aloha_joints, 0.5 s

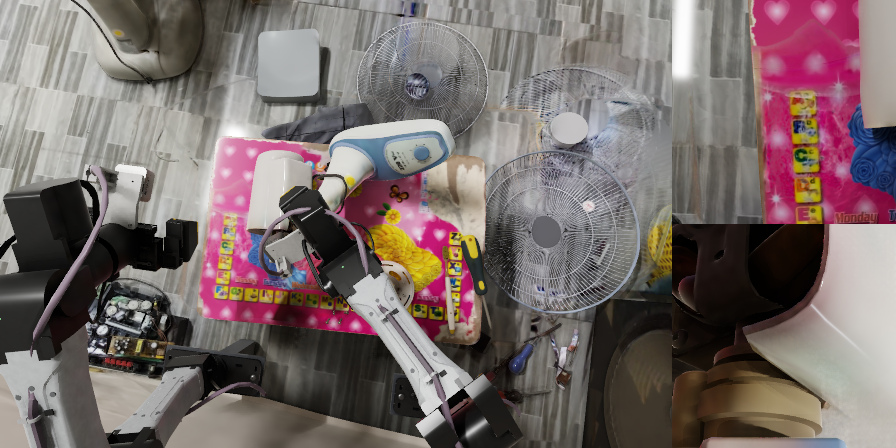R joints 43 102 72 -23 -3 -91, 335 81 422, 40 45 -80, 57 55 60, 68. L joints 12 77 97 -85 8 12, 272 276 609, 44 -3 -90, -3 -100 2, 94. Camera 224 -20 1219, 12 4 -99, 12 -99 -3
[0.212, 1.343, 1.691, -1.477, 0.132, 0.205, 1.00, 0.746, 1.784, 1.258, -0.398, -0.050, -1.595, 0.73]

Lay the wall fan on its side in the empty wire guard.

[0.212, 1.343, 1.691, -1.477, 0.132, 0.205, 1.00, 0.746, 1.784, 1.256, -0.397, -0.050, -1.594, 0.01]
